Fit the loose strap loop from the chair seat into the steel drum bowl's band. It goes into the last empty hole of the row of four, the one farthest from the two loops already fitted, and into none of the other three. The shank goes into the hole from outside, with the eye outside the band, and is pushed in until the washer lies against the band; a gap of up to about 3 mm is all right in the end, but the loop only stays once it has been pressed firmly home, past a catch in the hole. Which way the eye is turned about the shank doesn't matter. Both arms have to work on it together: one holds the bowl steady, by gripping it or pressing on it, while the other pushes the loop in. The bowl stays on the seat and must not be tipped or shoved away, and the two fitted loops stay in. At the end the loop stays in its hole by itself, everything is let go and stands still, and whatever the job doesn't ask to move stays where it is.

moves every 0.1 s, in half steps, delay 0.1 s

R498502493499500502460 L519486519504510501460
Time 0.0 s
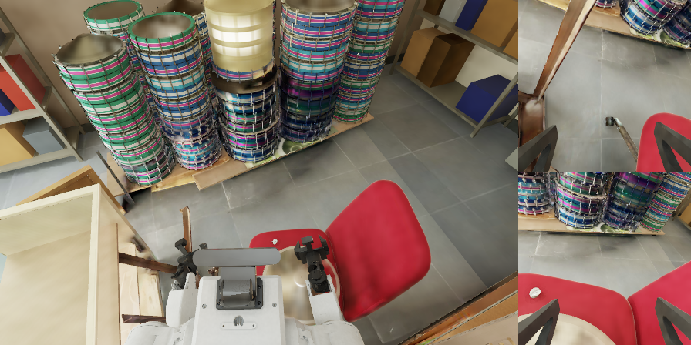C550 R547768380498534594595472512089e563776224 L423786376498559580587461530089e436781229

R494504486499500504460 L540470540508518502460
R494506479498500506460 L546460554510522503466e415512551
R495506477498500506460 L557468553510524507487e400510552
R496506480498500506460 L561482546508528513500e394504550
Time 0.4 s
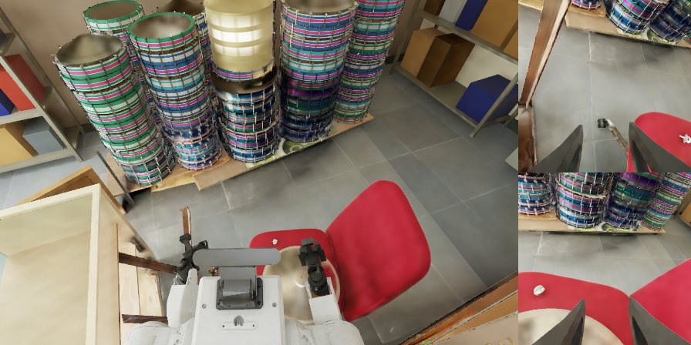C550 R546769377498535594596474512032e562775221 L430782382507556583589460520041e430782234

R493506481498500506475 L561492540506528514500
R494506479498500506495 L560496536504524514500
R494506479500500506500 L564502531502522515500e434498557
R496506480500502506500 L571508527502524515500e428496561
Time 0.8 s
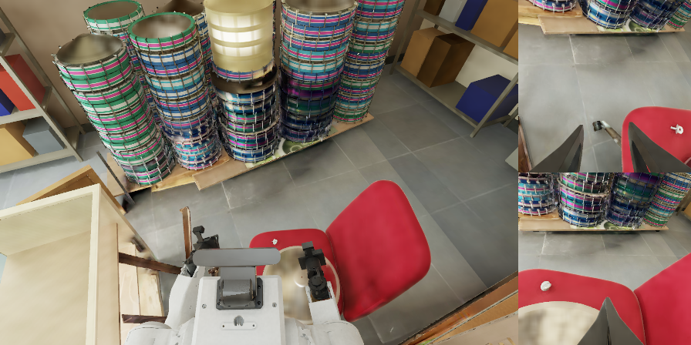C550 R545770374497535594597477512000e560773217 L442782389516554582594467503041e415783242

R496508480498502506500 L567510525501524517500
R494506479498500506500 L557512526498520520500
R494504479498500506500 L559512525498520518500e458494573
R494506479 L569514522497522516500e452492579
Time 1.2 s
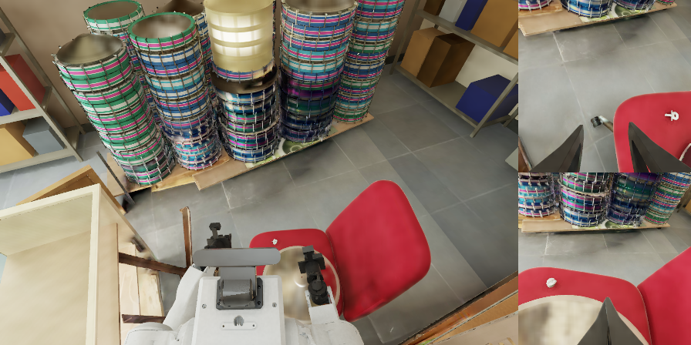C550 R545771370497535593597480511000e558771213 L457785392522558579597477489041e407783253

R494506479498500506500 L563520520494522519500
R494506479498500506500 L547518523495516522500
R494506479498500508500 L558514522495518517500e485492581
R494506479500500506500 L571518514491520516500e482488589
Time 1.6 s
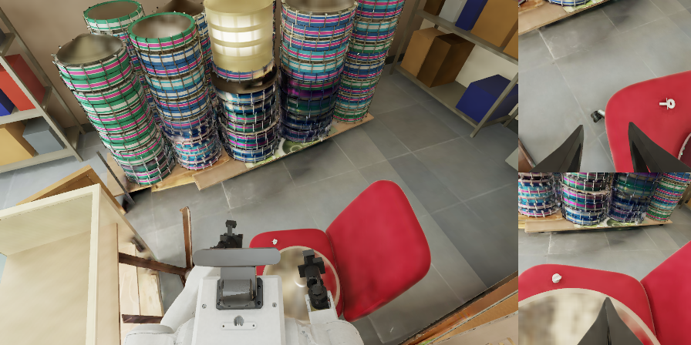C550 R544771366496536593598484511000e556769208 L470791395526564573597487477041e402782266

R496506480500502506500 L560516515491520516500
R495508477498500506500 L545516525491516520500
R493506477498500508500 L552518523488516519500e488476603
R493504481 L555514517489516515500e475468607
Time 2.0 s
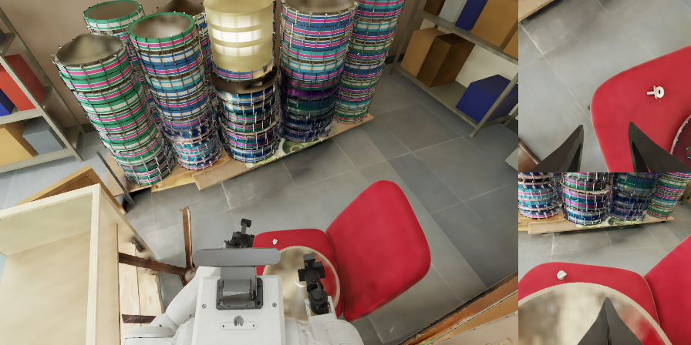C550 R543772362495536593599487510000e554767204 L481797396526573563594496466041e401780279

R494506479498502506500 L563514512485520514500e468454626
R493506477498500506500 L547520525484518524500e470440648
R493506481498500506500 L531516529487514521500e473440632
R494506479498500506500 L546516527483518522500e487428647
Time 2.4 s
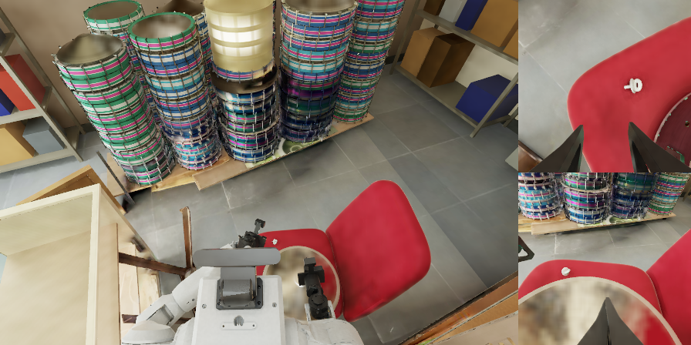C550 R542773358495537593599490509000e552764200 L494801395528580553590498457041e399775296

R493506477499500508500 L554522521476522524500e498416659
R493504481500500506500 L541518521481518521500e497418642
R493508481498500506500 L540518525478518522500e504406648
R495506484 L538514527479516521500e512400647
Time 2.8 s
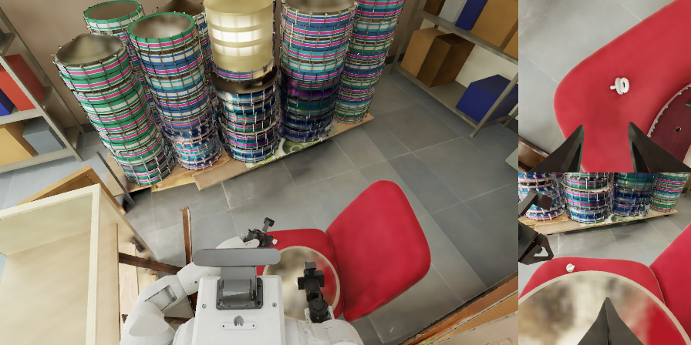C550 R542774354494537593599494509000e550761196 L501805396526587542586499449041e398767313

R495504484498500506500 L535512528477516520500e519400638
R493502487 L530508526482512517500e521408620
R495504488 L528502525483512515500e525414606
R495502490499500504500 L523498526486510512500e524422591
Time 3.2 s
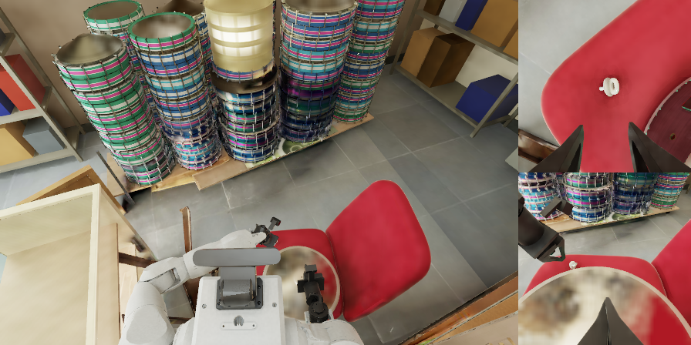C550 R541775352494537593600496508000e549758193 L506809396521593530582500443041e400757329

R495502490e487492489 L517494524488508511500e522432576
R495502490 L514492523491506508500e521442561
R497504491501500504500 L515490519494506506500
R497504491 L514494515494506505500
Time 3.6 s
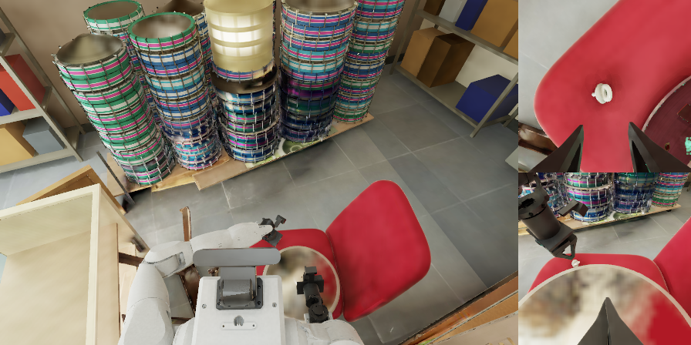C550 R540775350493538592600498508000e547757191 L510809399517596521579499439041e404746341

R496504492 L511500506494506505500e513456538
R497502495 L505498504e504464528
L500488513
L499484516
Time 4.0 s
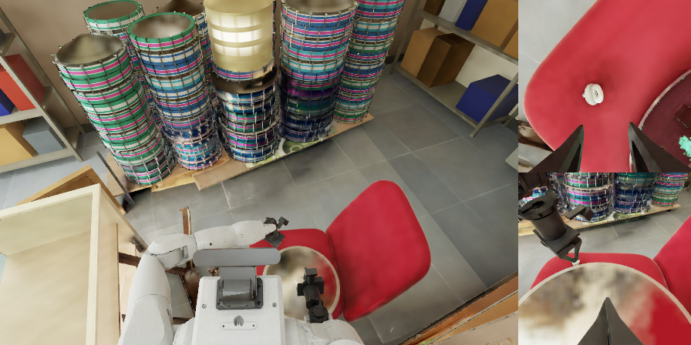C550 R540775349493537592600498508000e547756190 L512812397515598516577498437041e406740346

L498494508
L496496505
L496498505
L497498503
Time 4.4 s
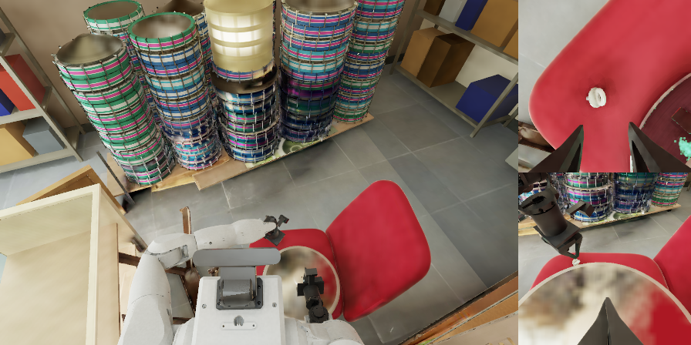C550 R540775349493537593600499508000e547756190 L512810398516597517578498437041e406740347

hold
hold
hold
L498518506507506492494
L496532511515512486493
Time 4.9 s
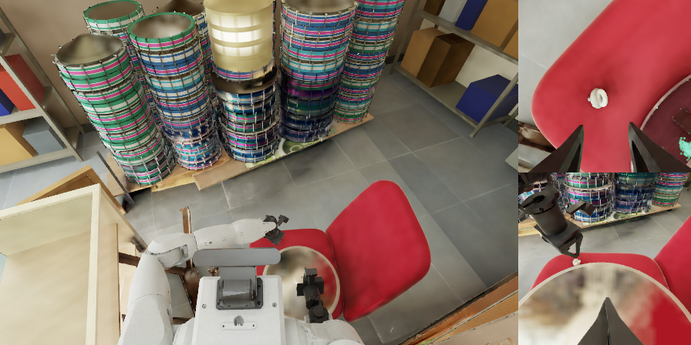C550 R540775349493537593600499508000e547756190 L512810399517597518577498436040e405740347

L486538512516510488495e468480502
L480536498506504495500e478474510
L492518506
L505498523505500497500
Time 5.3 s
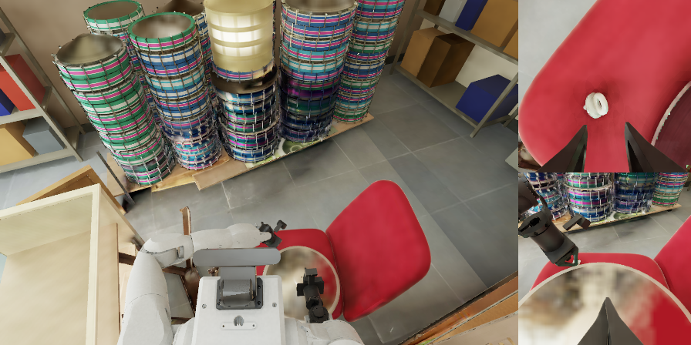C550 R540775349493537593600499508000e547756190 L510819398524594523572499431034e402738347

L507502519
L507512504
L508516501501502498500
L506520500
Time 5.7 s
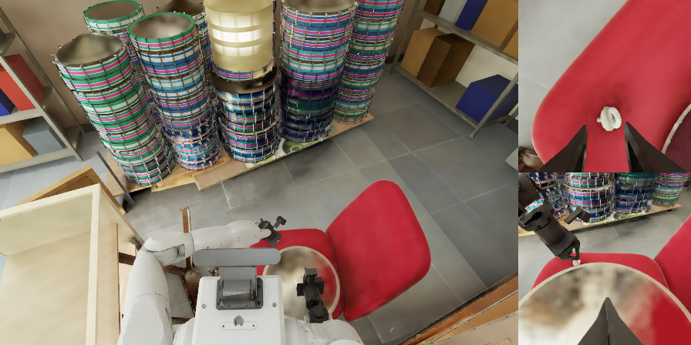C550 R540775349493537593600499508000e547756190 L511817403525593526573500431034e402737347

L505520497
L505514497
L505506497
L505502497
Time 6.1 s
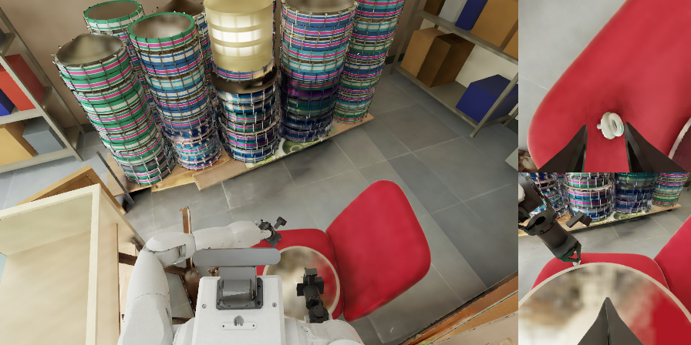C550 R540775349493537593600499508000e547756190 L511820404525593526572500431034e403738347

L503502497
L503502497
L501502496
L501502496
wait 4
L503506499
L503512497
L504510495
L504512495
L503512497
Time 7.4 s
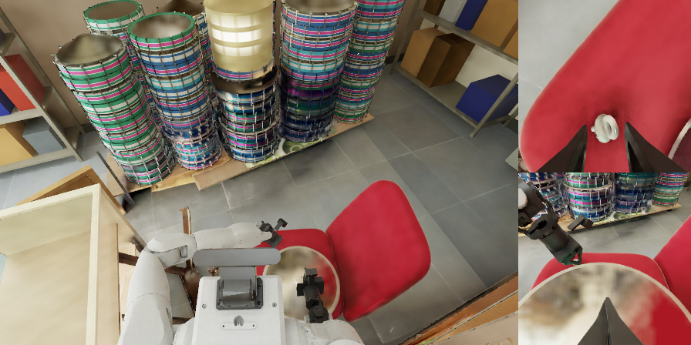C550 R540775349493537593600499508000e547756190 L512822403526593526572499431034e404739347

L503508499
L503504499
hold
hold
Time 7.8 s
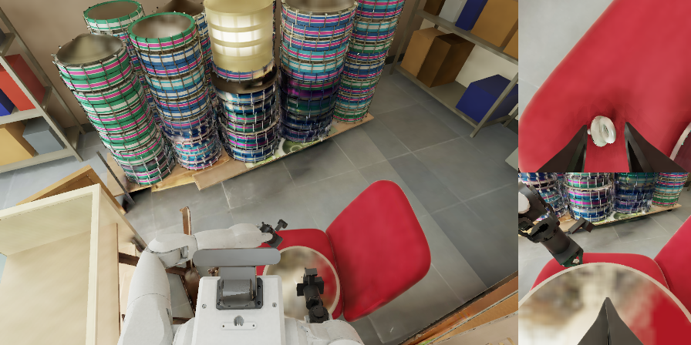C550 R540775349493537593600499508000e547756190 L513823402526593526572499431034e405739347

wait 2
L495498503
L492498504
L492500504
L495500503
L496500501501500498481
L496500501501500498481
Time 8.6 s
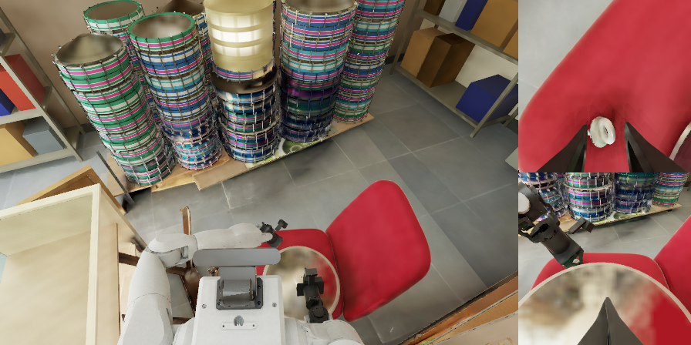C550 R540775349493537593600499508000e547756190 L513823402526593526572499430029e405739347

L493502502500500500491
L493502502499500502493
L496500501500500500493
L498500499500500500493
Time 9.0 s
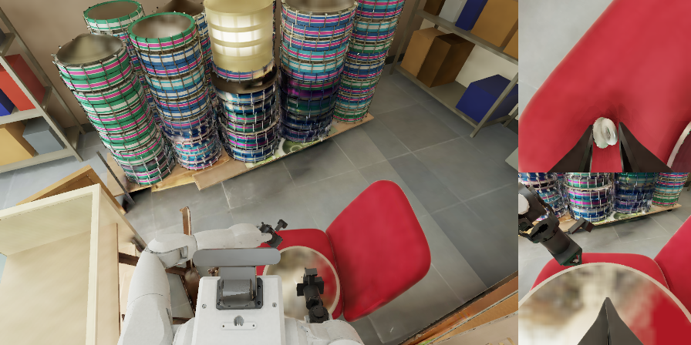C550 R540775349493537593600499508000e547756190 L513823402527593526572499430023e404739347

hold
hold
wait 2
L502494501503516499490
L503490499503532497490
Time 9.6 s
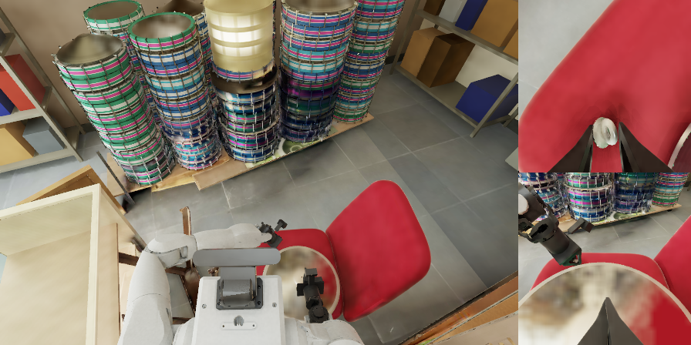C550 R540775349493537593600499508000e547756190 L513824402528593525570498429023e404738347

L499486504505538497490
L497484510504536499490e488476511
L500482513507536498490e490486505
L501492504505536497490
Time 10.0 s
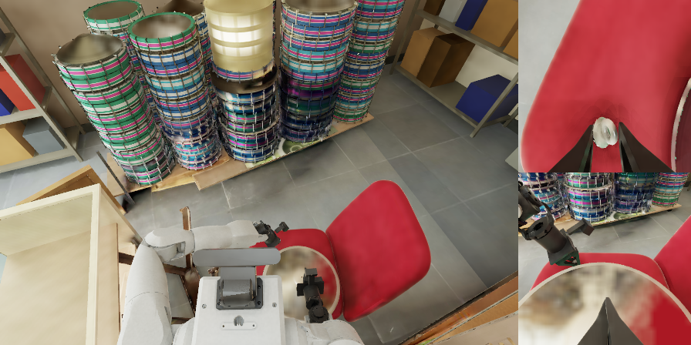C550 R540775349493537593600499508000e547756190 L513822401535592519548500413023e402732350

L500496500503536497490
L499492508505536497490e496486507
L506484514508536496490e497496501
L506490506506536495490
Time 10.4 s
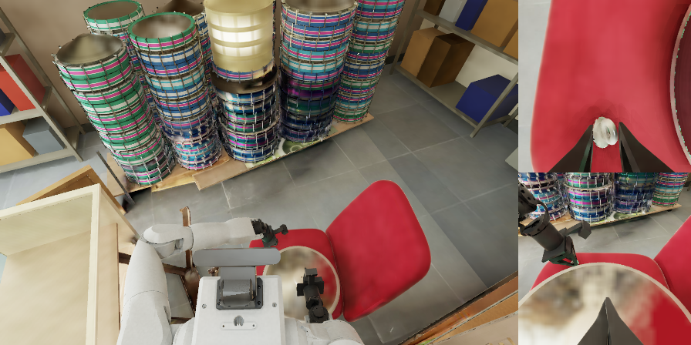C550 R540775349493537593600499508000e547756190 L513821401541591511523502403023e401728352

L501504492503538497490
L501498504505538497490e505498504
L510488509506538495490e507510498
L515490507506536494490
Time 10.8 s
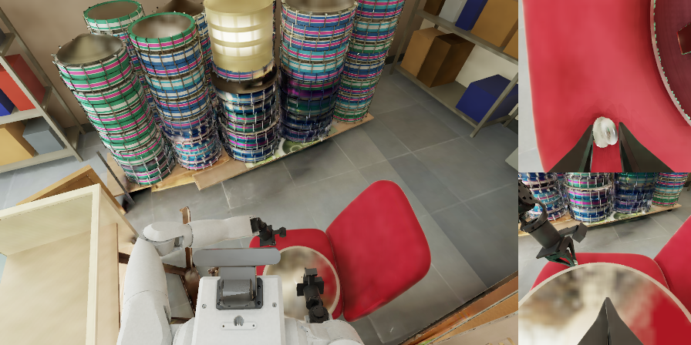C550 R540775349493537593600499508000e547756190 L511823400543590502499503400023e401726353

L504504493503536497490
L506502495505538497490e513512498
L512494502506538495490e514522494
L512498502504536495490
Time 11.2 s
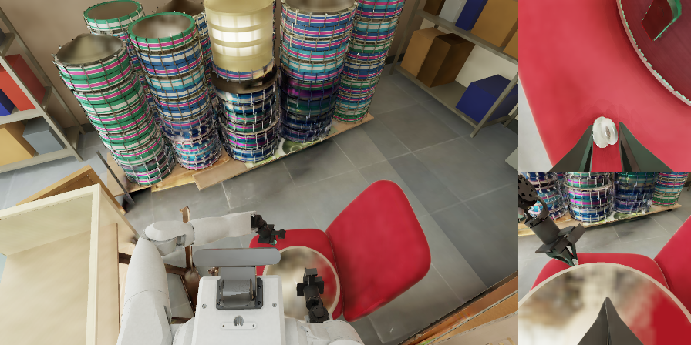C550 R540775349493537593600499508000e547756190 L512821401546589493469508405023e403726354

L504506493503538497490
L507504498505538497490e522520496
L511494504504538495490e524530491
L513500500502536494490
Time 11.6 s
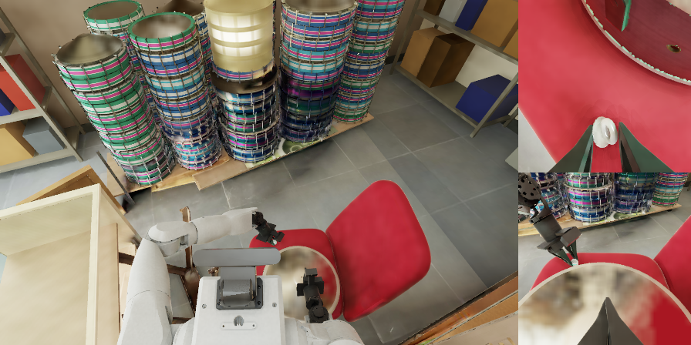C550 R540775349493537593600499508000e547756190 L512821401544588483445511417023e406728354

L506510487501540498490
L506506494505540497490e530526493
L511498499506538495490e529534488
L513502498502534492490
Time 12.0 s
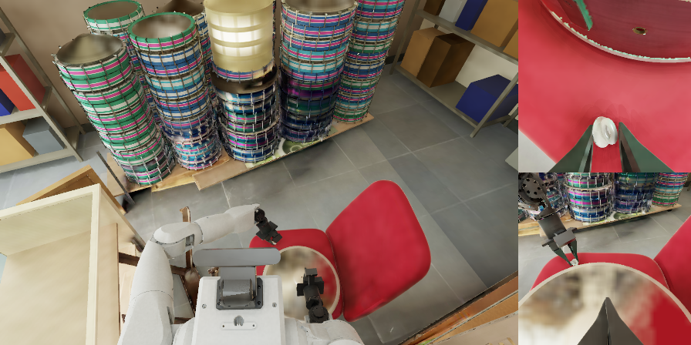C550 R540775349493537593600499508000e547756190 L512821401540588474425515436023e411731353

L506514487501538498490
L506508494503540499490e536524492
L511500497506540495490e537530489
L516502495502536492490
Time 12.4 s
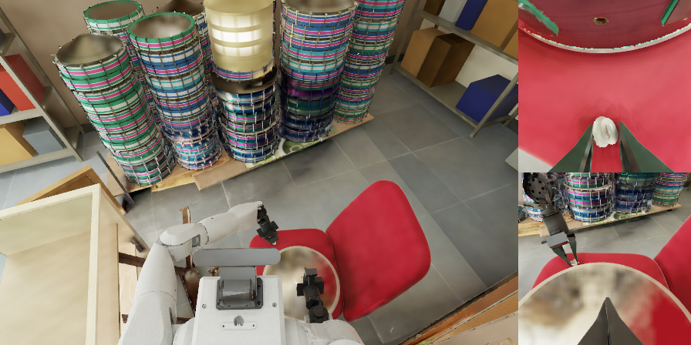C550 R540775349493537593600499508000e547756190 L511822401533588466411517459023e416735353

L506512487501538496490
L506508494503538499490
L509498499503522499490e526512496
L511494504503508499490e514512494
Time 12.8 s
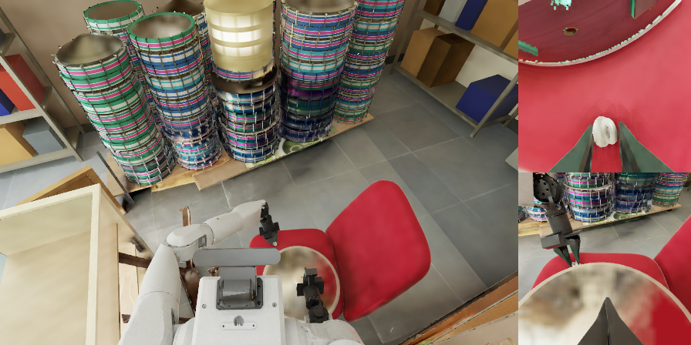C550 R540775349493537593600499508000e547756190 L511823400526588460404520482023e422737352

L511498497
L503506490
L502504494
L503502497
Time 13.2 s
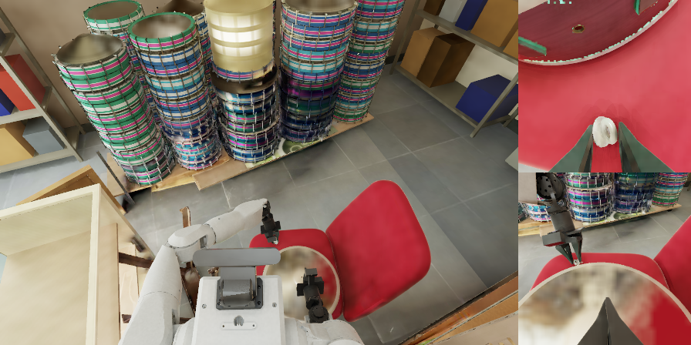C550 R540775349493537593600499508000e547756190 L513822401526588460404522484023e424737352

L503500497
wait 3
L501504498
L501506498
L501508496
L501510498
L501510496e505516491
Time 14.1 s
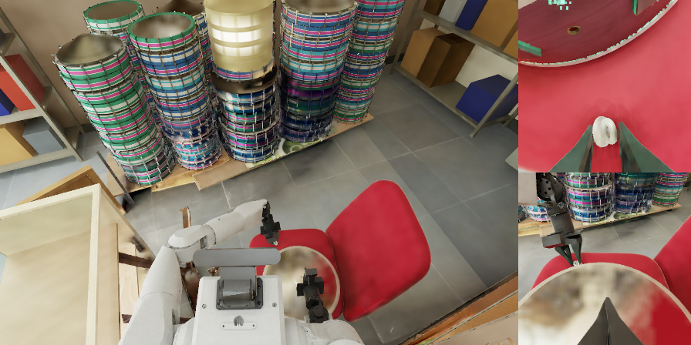C550 R540775349493537593600499508000e547756190 L513823400526588460404521484023e424738351

L501510496e506516489
L501512492499500502514
L501504496
hold
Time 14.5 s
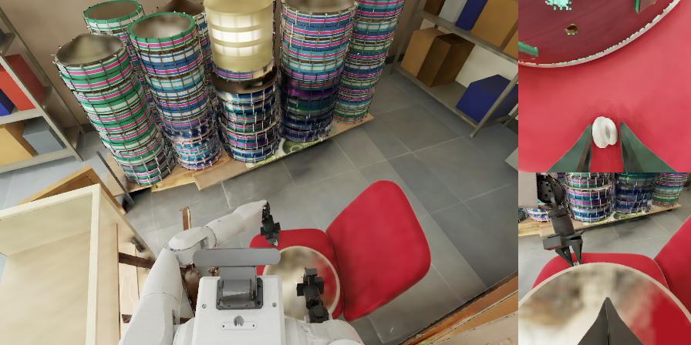C550 R540775349493537593600499508000e547756190 L513824400527588460404522483025e424740350

L500502500500500500491
L500502500500500500491
L502502501500500500494
hold
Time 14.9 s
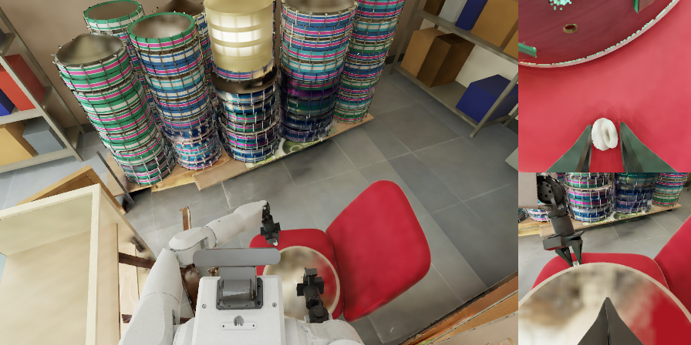C550 R540775349493537593600499508000e547756190 L513824400527588460404522483025e424740350

hold
hold
L500500500500500500511
L498500499500500500511
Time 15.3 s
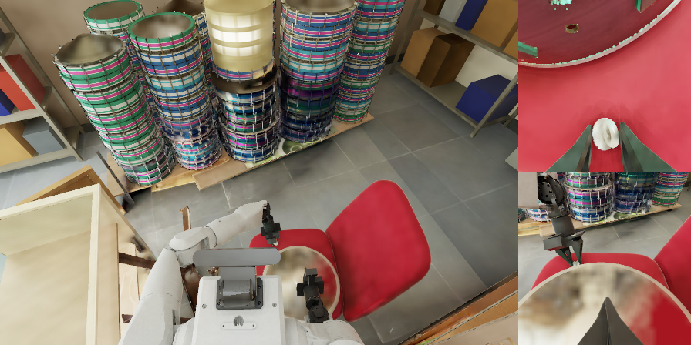C550 R540775349493537593600499508000e547756190 L513824400527588460404522483027e424740350

L500500500500500500507
hold
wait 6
L493482508500498500500
L489464515500494500500
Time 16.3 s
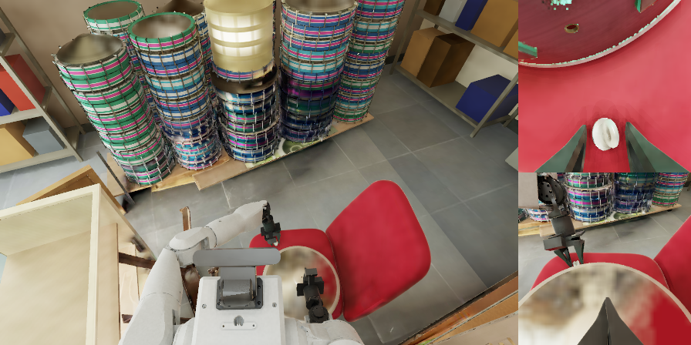C550 R540775349493537593600499508000e547756190 L513824400526588460404521484035e424740350

L489464513500478500500
L484474518499464502500
L480486510499460504500
L484492503497462503500
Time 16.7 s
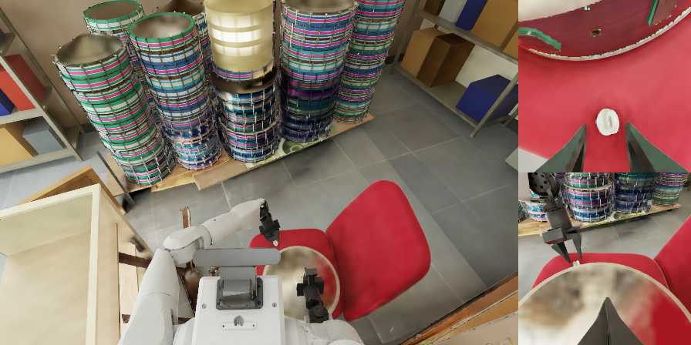C550 R540775349493537593600499508000e547756190 L512819401531588464407519468035e418739350

L489496494497462501500
L494500494497462501500
L491500495497462501500
L491500495497462501500
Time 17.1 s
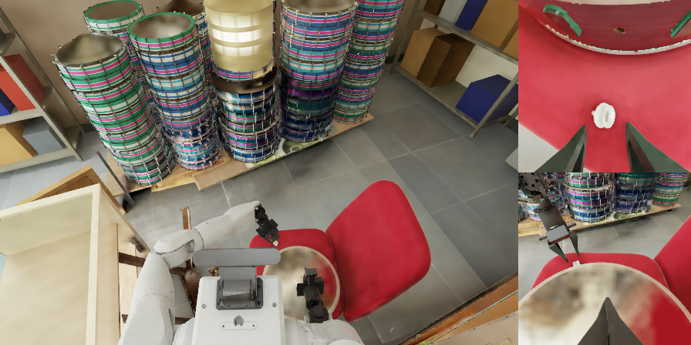C550 R540775349493537593600499508000e547756190 L511819401537589473419517444035e411741347

L491500495497462501500
L492502493496462501500
L494500494496462501500
L494502494497462503500
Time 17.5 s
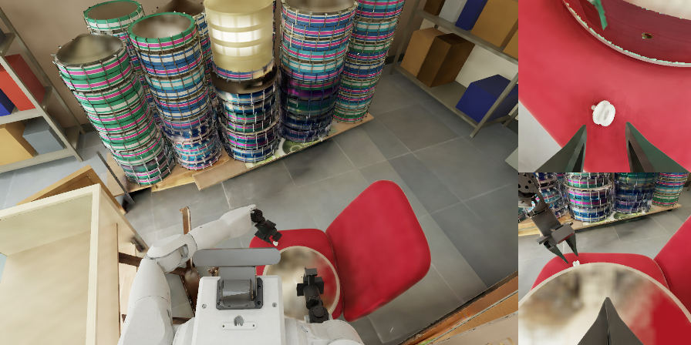C550 R540775349493537593600499508000e547756190 L510818401543589482437515424035e405744343

L494502494497462503500
L496500492497462501500
L494500492497462501500e481528467
L492502491496462501500
